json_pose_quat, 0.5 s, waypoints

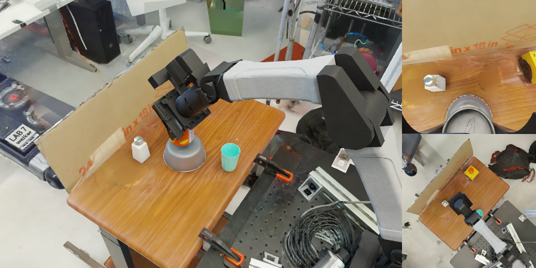R 545 -21 99, 62 -6 -78, -8 -100 1, 62. Camera 166 420 706, 40 -55 -73, -81 -59 1
{"arm": {"position": [0.545, -0.021, 0.099], "rotation": [0.018, 0.943, -0.038, 0.329], "gripper": 0.062}}

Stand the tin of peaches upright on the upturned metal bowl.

{"arm": {"position": [0.540, -0.024, 0.097], "rotation": [0.009, 0.943, -0.017, 0.333], "gripper": 0.048}}
